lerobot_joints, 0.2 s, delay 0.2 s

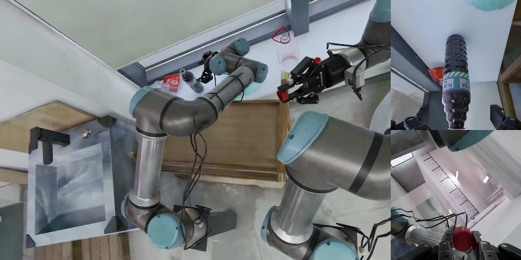R joints 68 -60 79 -1 -56 -66, 420 -127 644, -52 81 27, 60 12 79, 30. L joints 68 -33 72 -96 -41 -131, 724 325 208, -5 84 -54, -100 -6 0, 87. Camera 139 -187 1347, 23 39 -89, 11 -92 -37
{"right_j1.pos": 68.0, "right_j2.pos": -59.7, "right_j3.pos": 79.3, "right_j4.pos": -0.6, "right_j5.pos": -56.5, "right_j6.pos": -65.8, "right_grip.pos": 34, "left_j1.pos": 67.9, "left_j2.pos": -32.9, "left_j3.pos": 72.0, "left_j4.pos": -95.6, "left_j5.pos": -41.1, "left_j6.pos": -131.4, "left_grip.pos": 99}

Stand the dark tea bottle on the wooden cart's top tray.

{"right_j1.pos": 68.0, "right_j2.pos": -59.7, "right_j3.pos": 79.3, "right_j4.pos": -0.6, "right_j5.pos": -56.5, "right_j6.pos": -65.8, "right_grip.pos": 0, "left_j1.pos": 69.8, "left_j2.pos": -31.7, "left_j3.pos": 73.0, "left_j4.pos": -99.6, "left_j5.pos": -40.0, "left_j6.pos": -129.0, "left_grip.pos": 100}
